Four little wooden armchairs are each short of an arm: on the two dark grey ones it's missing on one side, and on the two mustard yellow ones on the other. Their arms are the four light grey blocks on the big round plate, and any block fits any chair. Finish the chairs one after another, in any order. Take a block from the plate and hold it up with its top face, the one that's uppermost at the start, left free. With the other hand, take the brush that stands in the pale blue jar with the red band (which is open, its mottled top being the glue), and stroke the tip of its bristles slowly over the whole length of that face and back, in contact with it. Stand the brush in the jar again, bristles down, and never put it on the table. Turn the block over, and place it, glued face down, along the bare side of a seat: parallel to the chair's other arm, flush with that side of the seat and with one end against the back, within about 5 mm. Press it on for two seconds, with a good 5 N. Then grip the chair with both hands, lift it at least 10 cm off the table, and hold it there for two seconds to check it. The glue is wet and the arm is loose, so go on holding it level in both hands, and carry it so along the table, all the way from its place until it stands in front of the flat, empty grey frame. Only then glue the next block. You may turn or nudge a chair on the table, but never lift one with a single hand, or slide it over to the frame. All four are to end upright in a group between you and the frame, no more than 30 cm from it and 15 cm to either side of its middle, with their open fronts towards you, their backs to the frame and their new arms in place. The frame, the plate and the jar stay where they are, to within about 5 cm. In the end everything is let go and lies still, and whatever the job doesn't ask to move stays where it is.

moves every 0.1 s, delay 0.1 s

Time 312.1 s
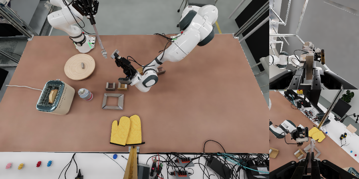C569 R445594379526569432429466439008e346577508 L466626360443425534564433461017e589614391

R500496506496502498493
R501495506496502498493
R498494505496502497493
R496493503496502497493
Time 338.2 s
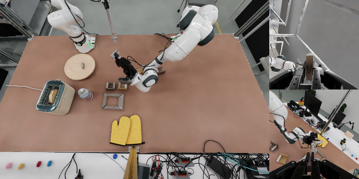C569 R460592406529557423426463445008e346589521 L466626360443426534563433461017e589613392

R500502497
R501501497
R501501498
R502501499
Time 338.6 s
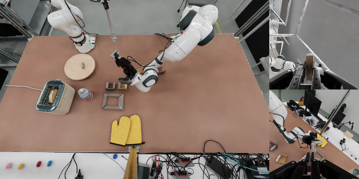C569 R460592405528557423426462445008e346589521 L466627360443426534563433461017e589613391

R502501500
R502501500
R502501500
R502501500
R502501500
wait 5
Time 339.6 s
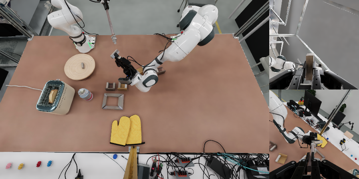C569 R460593405528557423426462445008e346589521 L466626360443426534564433461017e589613391

R495493506500498499493
R489486513499497498493
R480491502503497499493 L502504502500500496490
R471498490506496500493 L504509504499499492490
R471503487506497501493 L504509504499499491490
R470512480508497501493 L508514508499498485490
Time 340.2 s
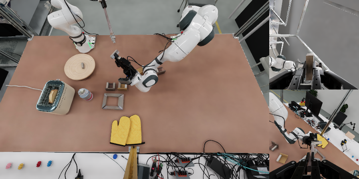C569 R456590403531558425427464442008e343589520 L466627359442426534563433461017e589613392

R472517477510497502493 L511517512499497480490
R479515482509497502493 L512514514498497481490
R480516479510497502493 L515515517498497478490
R481518477511496502493 L517518519497496475490
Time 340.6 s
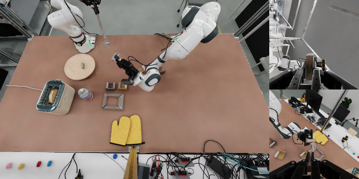C569 R447593396531563429428467439008e340587518 L466632359433433532556426462017e591608393

R486516481510496502493 L516517518498497478490
R485518477511496503493 L519519519498497476490
R484519475512496503493 L521521519498497475490
R488516480511496503493 L519518517499497478490
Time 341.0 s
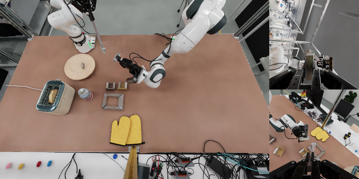C569 R441597388532569434429471436008e339584514 L468637362421447530543417466017e595597398

R486516477512496503493 L522519517499497477490
R485517476512495503493 L523520518499497475490
R489512481510496502493 L521517515499497478490
R487512477511496502493 L523518516499497477490
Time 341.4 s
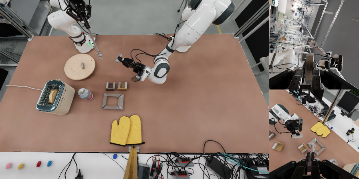C569 R434602380532575441431476432008e339580509 L470643364411463527528410468017e598588404

R486512474512496503493 L524520517499497476490
R490509479511496503493 L522518516499498479490
R488510475512496503493 L523519518499498477490
R488512472512496503493 L524521519499498475490
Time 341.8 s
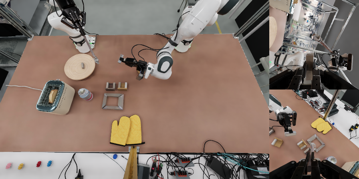C569 R427606372532579448432480429008e339576503 L472648366405479523513406469017e600581411

R491509477511496502493 L522518517499498478490
R489511473511496502493 L524517518499498478490
R487512471512496503493 L526519518498498476490
R490509476511496503493 L525517516499498479490
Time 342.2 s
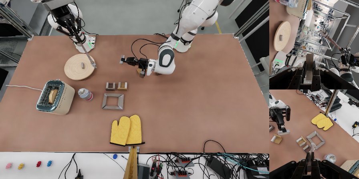C569 R421610365532584456434486426008e340572496 L474654369402497520496405469017e602575419

R488510473511496503493 L526517516499497478490
R487511470512496503493 L527519516499497477490
R490509475510496502493 L525516514499498480490
R488511471511496503493 L526516514498497479490
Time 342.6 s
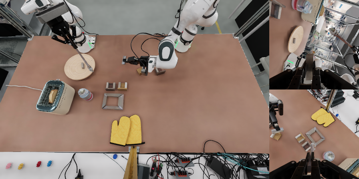C569 R415614357531588463436491424008e342568489 L477660372403516516479407469017e603571426

R486512469512496503493 L527518514498497477490
R489509474511497503493 L525515512499497480490
R487510470511497503493 L526515514499497479490
R486512467512496503493 L527516514499496477490
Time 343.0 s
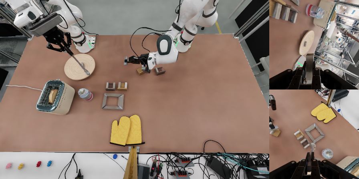C569 R409617349531591472438497422008e345565480 L480666374407534513464412469017e603568432

R489510473510496503493 L525514512499497480490
R486511469511496503493 L525514512498496480490
R485512467512497504493 L527516512498496478490
R488510473511497504493 L526514509498496481490
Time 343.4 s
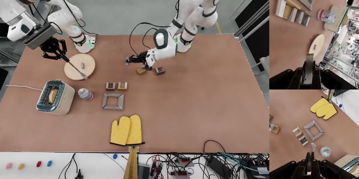C569 R403621341531593480440503420008e348563470 L482671377414551511449420468017e603567436

R486511468511497504493 L526514510498496480490
R485513466512496504493 L527515510497495479490
R488510471510497503493 L526512508498496482490
R485512468511497504493 L526512509497495481490
